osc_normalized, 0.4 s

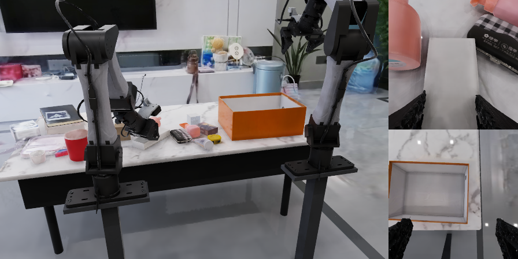R 277 -355 313, 51 1 -86, -1 -100 -1, 94. L 316 165 21, 48 -50 -72, -72 -70 0, 48. Camera -694 234 456, 90 -20 -38, -22 -97 -1

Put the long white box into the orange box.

[0.000, 0.000, 0.000, 0.000, 0.000, 0.000, -1.00, -0.047, -0.039, 0.427, 0.013, -0.002, -0.017, 0.92]
